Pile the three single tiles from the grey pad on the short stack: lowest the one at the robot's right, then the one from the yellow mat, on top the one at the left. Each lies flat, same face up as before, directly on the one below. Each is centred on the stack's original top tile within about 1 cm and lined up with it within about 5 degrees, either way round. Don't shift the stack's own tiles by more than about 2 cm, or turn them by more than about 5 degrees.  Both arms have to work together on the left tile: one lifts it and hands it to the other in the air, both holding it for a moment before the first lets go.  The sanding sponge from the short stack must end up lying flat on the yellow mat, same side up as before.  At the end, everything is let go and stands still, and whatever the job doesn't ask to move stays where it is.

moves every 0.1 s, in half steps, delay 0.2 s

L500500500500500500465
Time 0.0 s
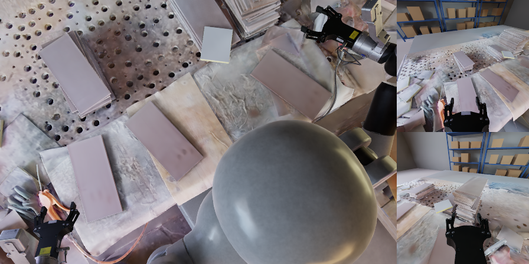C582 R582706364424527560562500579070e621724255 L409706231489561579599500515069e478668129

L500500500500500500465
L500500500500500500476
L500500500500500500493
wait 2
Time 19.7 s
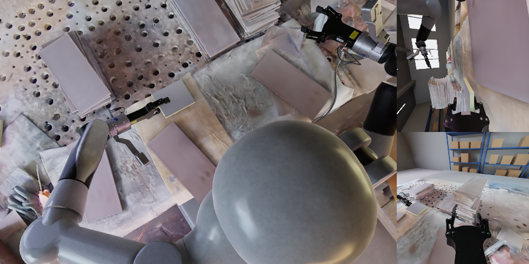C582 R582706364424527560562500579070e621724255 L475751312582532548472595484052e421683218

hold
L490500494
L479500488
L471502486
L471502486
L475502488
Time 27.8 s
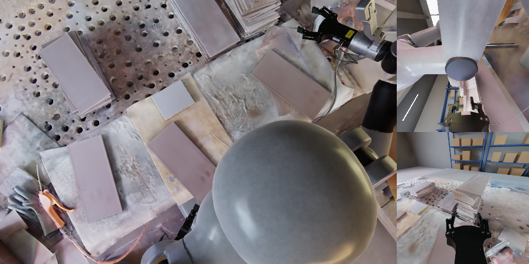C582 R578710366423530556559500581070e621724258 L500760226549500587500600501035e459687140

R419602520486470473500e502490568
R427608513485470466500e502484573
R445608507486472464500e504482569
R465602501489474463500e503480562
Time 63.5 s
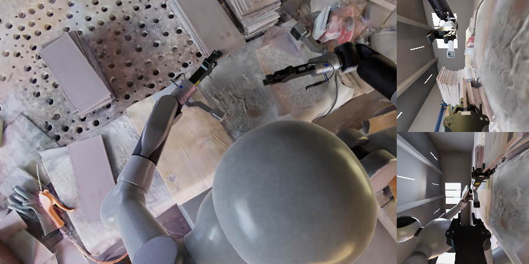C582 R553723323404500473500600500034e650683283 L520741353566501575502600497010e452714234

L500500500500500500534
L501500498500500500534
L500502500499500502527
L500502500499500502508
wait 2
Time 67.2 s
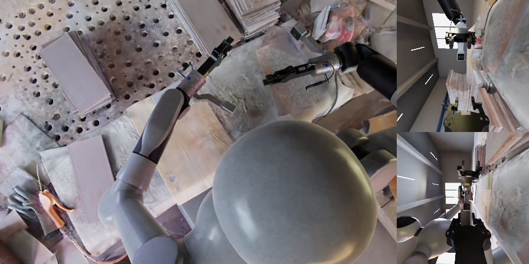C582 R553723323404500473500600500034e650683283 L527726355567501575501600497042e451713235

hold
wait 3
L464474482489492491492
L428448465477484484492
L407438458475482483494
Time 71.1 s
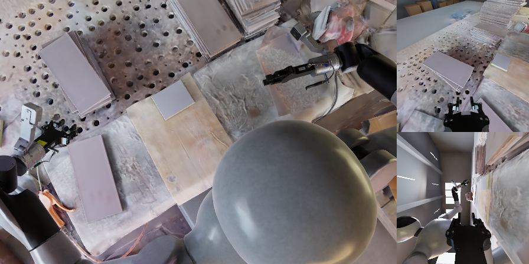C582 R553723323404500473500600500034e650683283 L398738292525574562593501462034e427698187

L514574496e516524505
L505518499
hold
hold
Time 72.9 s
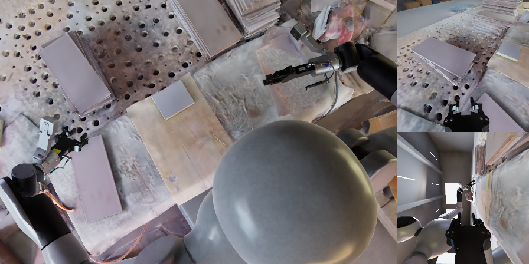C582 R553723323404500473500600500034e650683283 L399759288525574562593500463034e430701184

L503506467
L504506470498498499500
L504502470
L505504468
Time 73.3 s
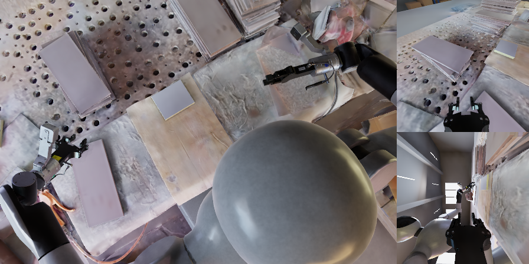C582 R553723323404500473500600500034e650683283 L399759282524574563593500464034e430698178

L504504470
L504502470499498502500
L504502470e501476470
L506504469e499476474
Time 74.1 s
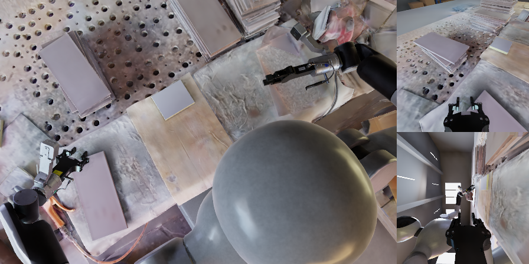C582 R553723323404500473500600500034e650683283 L401759271523574564594500466034e431691167

L506502469
L505504471500498500500
L505504471
L506504469
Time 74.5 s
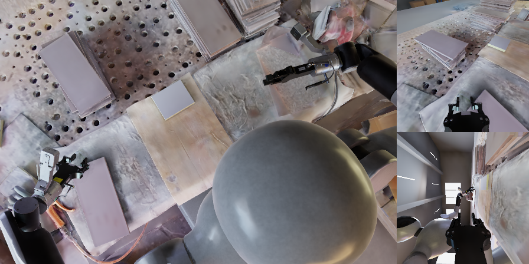C582 R553723323404500473500600500034e650683283 L401759266521574564595501468034e432688163

L505504468498498499500
L504502470
L505504471
L507502472
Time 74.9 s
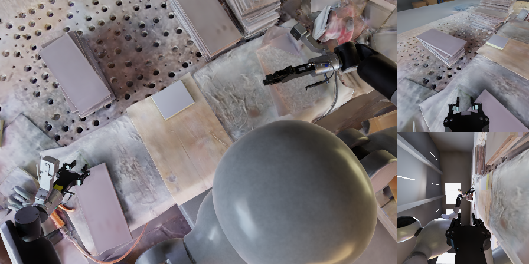C582 R553723323404500473500600500034e650683283 L401759260520574564595500469034e434686159

L506502482
L505504491
L504504498
L505504499
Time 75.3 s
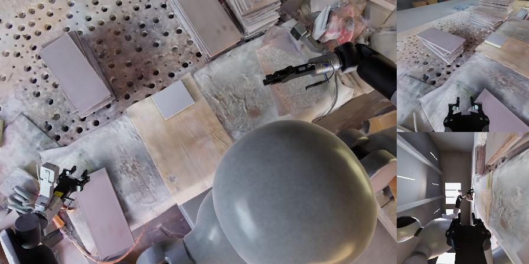C582 R553723323404500473500600500034e650683283 L402759256520574564595501469034e436684156

L505502499
L498460511
L491416523
L490434522
L496478507
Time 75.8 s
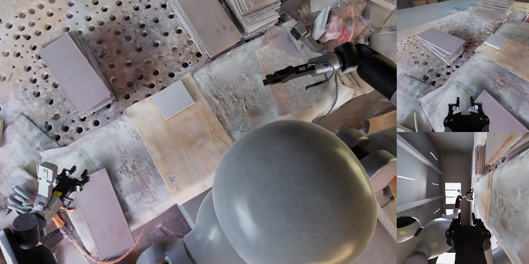C582 R553723323404500473500600500034e650683283 L402754257521574564595499470034e436684156

hold
hold
hold
L519472467508488491500
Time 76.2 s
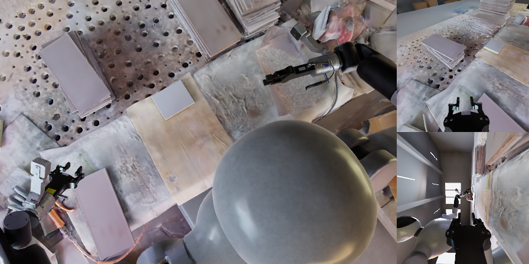C582 R553723323404500473500600500034e650683283 L401749259521574564595500469034e436682155

L539446433514478480500
L547444411516474477500
L544442412517474478500
L544440412518474476500
L544440412517474475500e612482447
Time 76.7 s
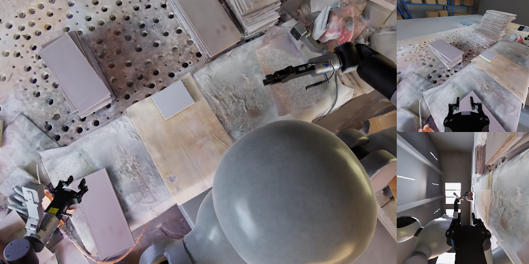C582 R553723323404500473500600500034e650683283 L409738246521565574598489482034e452687144

L543440414516474477500e609464452
L545446410515476479500
L525470445508484486500
L505494480502494497500e521486491
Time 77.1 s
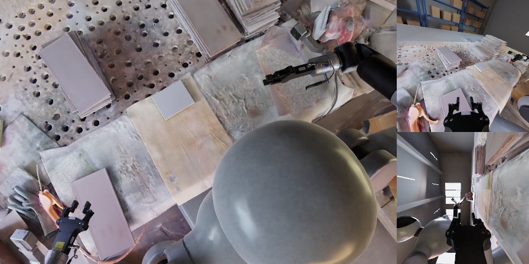C582 R553723323404500473500600500034e650683283 L418725229517550585596473496034e473685135

Le500488496
hold
hold
hold
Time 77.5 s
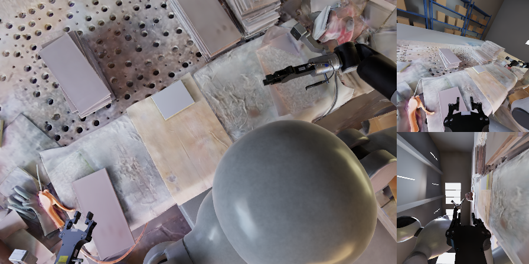C582 R553723323404500473500600500034e650683283 L420722224515548587595470500034e481683133

L502502501502498497500e503500499
L511508497508494486500e513500498
L524516491516486472500e526500499
L531522483521478459500e540500498
L533526475527472449500e548500500
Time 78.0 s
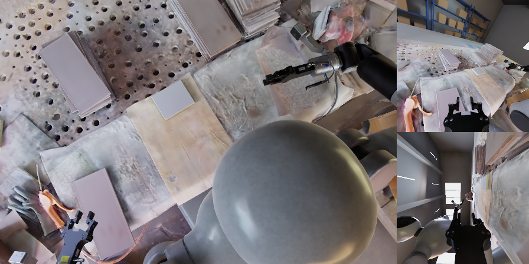C582 R553723323404500473500600500034e650683283 L422723225516542589593463501034e482683133

L531530467533464443500e555500502
L526536455537456440500e562498504
L521544443535450439500e566496506
L520552433535446439500e567494509
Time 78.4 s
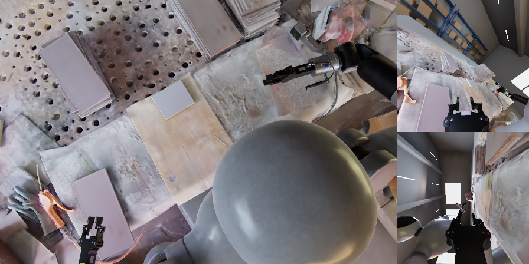C582 R553723323404500473500600500034e650683283 L428727220505516599572431507034e492683133

L519562423531442442500e566492510
L526570416527442446500e564492514
L531572414523444453500e558490515
L535570419517448459500e551490516
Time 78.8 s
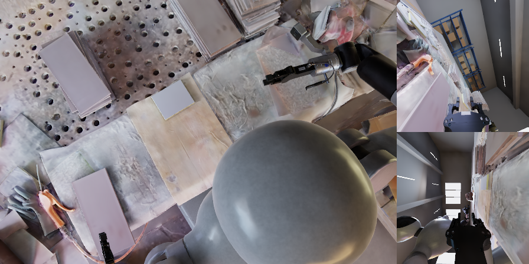C582 R553723323404500473500600500034e650683283 L430737206467495594533406507034e505682134

L538562430513456466500e543490513
L536550447508468474500e532492512
L524530467505482484500e519496507
L511512485501492494500e510498503
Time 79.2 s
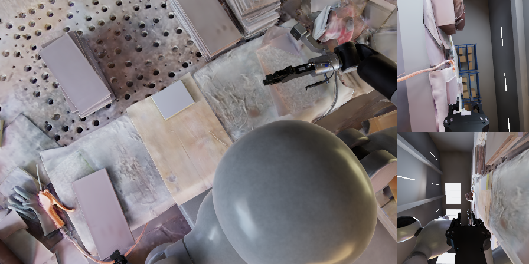C582 R553723323404500473500600500034e650683283 L436749190436498577505400501034e514681137

L505504496
hold
hold
hold
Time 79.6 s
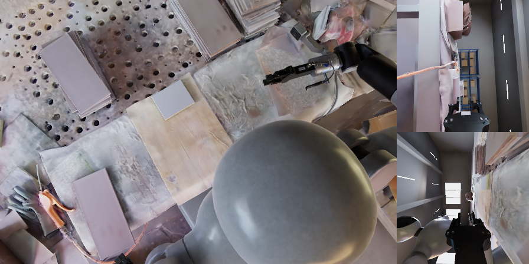C582 R553723323404500473500600500034e650683283 L439752188432500573500400500034e516681138

L502518497e496514502
L501552498e485544510
L497558505e480554514
L495530509e486532508
L497506505
hold
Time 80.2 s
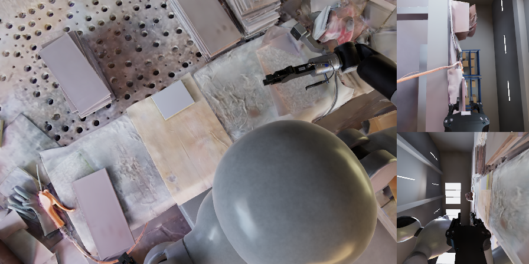C582 R553723323404500473500600500034e650683283 L439760187431501573499400500034e514687139

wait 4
L487502515e495506501
L459502543e489516503
L453496554e488518505
L471490530e494510503
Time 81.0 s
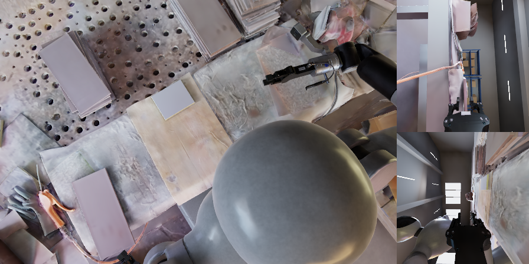C582 R553723323404500473500600500034e650683283 L437762189431501573499400501034e513688140

L492494507
hold
hold
hold
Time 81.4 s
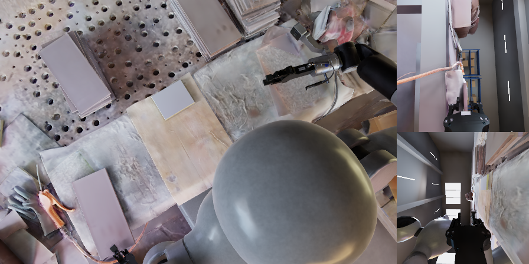C582 R553723323404500473500600500034e650683283 L432761195432500573500400500034e512690140

L498498499500500500466
L498500499500500500466
L500500500500500500479
L500500500500500500492
L500500500500500500491
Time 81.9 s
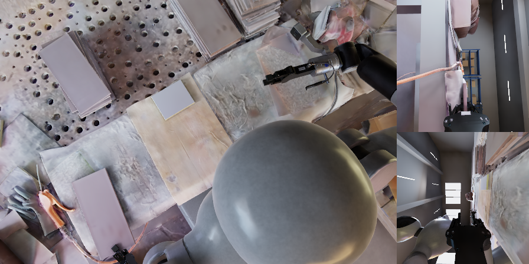C582 R553723323404500473500600500034e650683283 L432761195432500573500400500009e512690140

L500500500500500500491
L500476500
L500450500
L514444520502516501491
L528452544500532500491
L531454555499538502491
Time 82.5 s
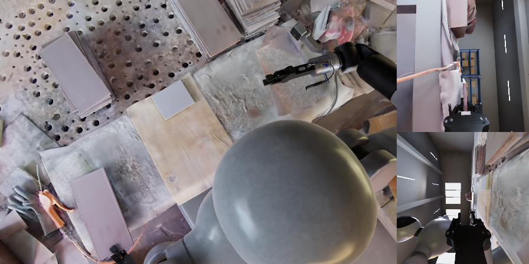C582 R553723323404500473500600500034e650683283 L432755196433501574499400500010e513686138

L529456554502538501491
L517474531502522501491
L504488509502506501491
L500496500
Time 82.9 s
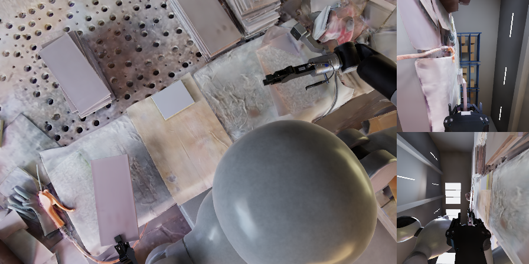C582 R553723323404500473500600500034e650683283 L438747205453501588499400500010e507679134

L500496500
L502496501
L502496501
hold
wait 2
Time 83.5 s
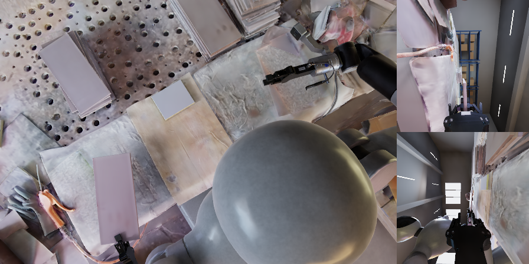C582 R553723323404500473500600500034e650683283 L438747206454500589500400500010e506679134

L501500526504506498491e488508500
L504500593509524492491e461534500
L519488675518546485491e422564508
L546462732522568485491e388584518
L584434745518584492491e363586534
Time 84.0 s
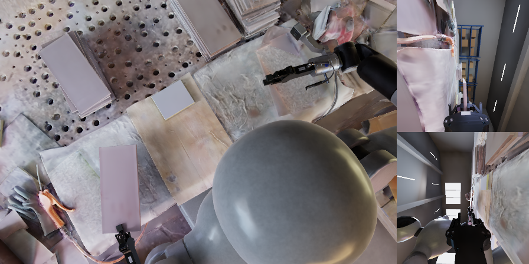C582 R553723323404500473500600500034e650683283 L440747218465499594494400497010e500683134

L618414716513592505491e352572548
L635414662504592516491e355550559
L626432601499582525491e371528559
L599452553498564527491e399510550
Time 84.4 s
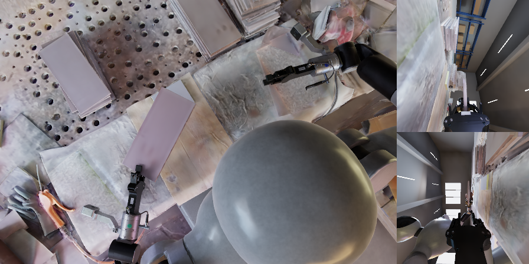C582 R553723323404500473500600500034e650683283 L460736263524492597486401495009e475697141

L556474523498538520491e438502531
L520488509499514509491e476500514
L502496504
hold
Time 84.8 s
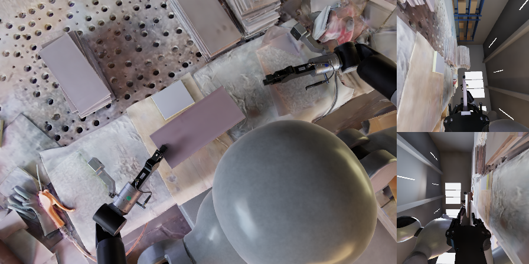C582 R553723323404500473500600500034e650683283 L477728273559500581499400500009e457700149

hold
hold
R489504491e500502500
R456514468501496498500e495510501
R421518440500492500500e491522504
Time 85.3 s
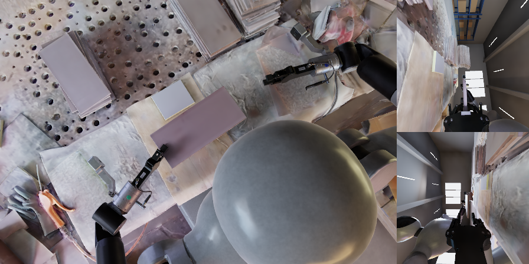C582 R552724323404500473500600500034e649683283 L477727273560500580500400500010e456700149

R406512427501490503500e486528508
R412504428499492502500e486526508
R439498451499494502500e490518506
R474496478e495510504
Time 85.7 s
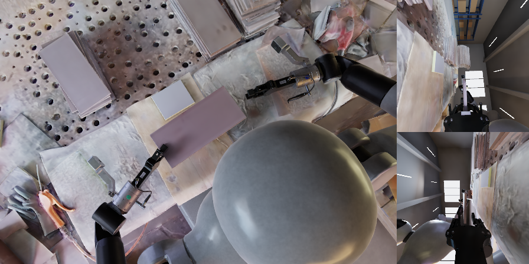C582 R537728312405501469501600500034e648687284 L477727273560500580500400500010e456700149

R495496497
hold
hold
hold
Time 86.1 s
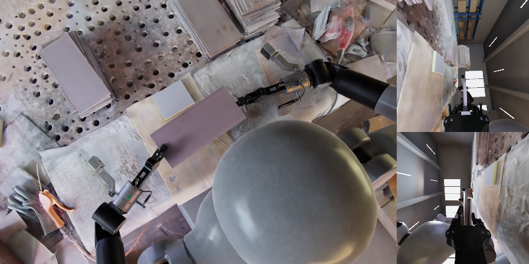C582 R532727307406500467500600500034e646689285 L477727273560500580500400500010e456700149

R482500494e495514497
R449500484e484538495
R439496478e480544495
R466490487e488524497
R489494498
hold
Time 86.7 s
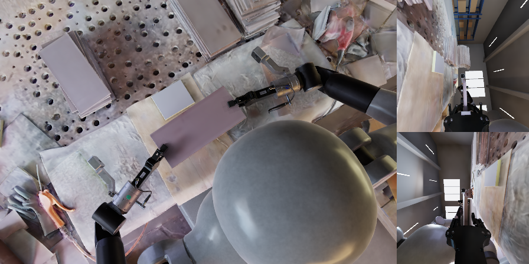C582 R524728304406501467501600500034e644694284 L477727273560500580500400500010e456700149

hold
hold
R500500500500500500466
R500500500500500500466
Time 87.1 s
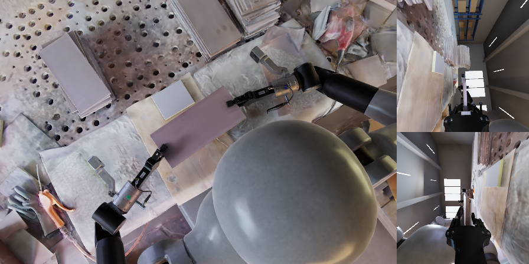C582 R523727304406500467500600500034e644695284 L477727273560500580500400500010e456700149

R500500500500500500479
R500500500500500500491
R500500500500500500491
R500500500500500500491
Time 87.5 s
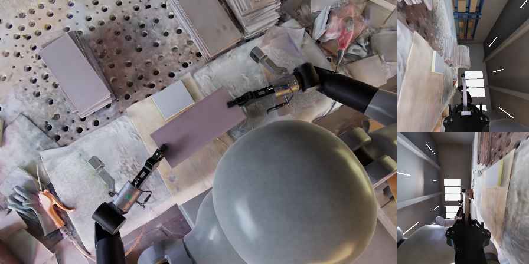C582 R523727304406500467500600500009e644695284 L477727273560500580500400500010e456700149

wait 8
L500502500500500500533
L500502500500500500533
L500502500500500500526
L501502498500500500508
hold
hold
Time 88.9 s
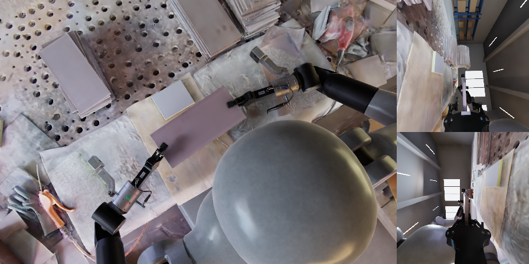C582 R523728304406501467501600500009e644695284 L477727273560500580500400500041e456700149

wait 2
L494502490
L486500480
L481502477
L483502478e480468491
L484502479e477466491
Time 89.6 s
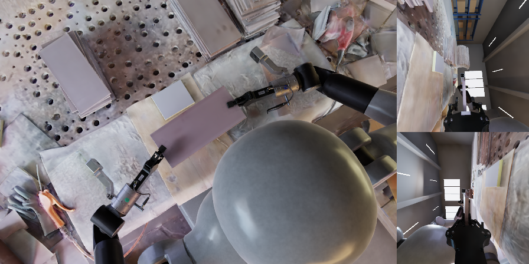C582 R523728304406500467500600500009e644695284 L476727271560499580500400499041e456699148

L486502480
L488502484
L478476474499486502500
L467450460499474502500
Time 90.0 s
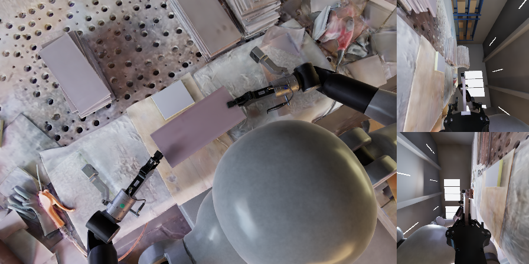C582 R523727304406500467500600500009e644695284 L473727267559499580500400499041e454693146

L485466470498482499500e535454460
L497492489
hold
hold
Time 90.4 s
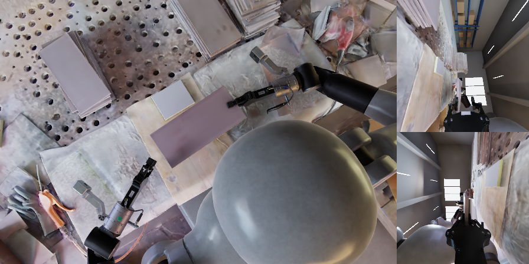C582 R523727304406500467500600500009e644695284 L468721262549500587500400500041e460686139

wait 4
R501484526500516500491
R501466554500532500491
R505468559499536497491
R506470554499536495491
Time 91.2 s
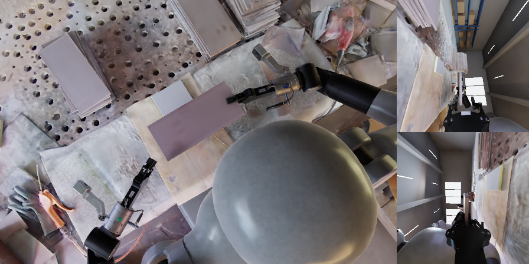C582 R523724309403499475499600500009e645693283 L468721262549500587500400500041e460685139

R504486525499520495491
R504502498
R502508497
hold
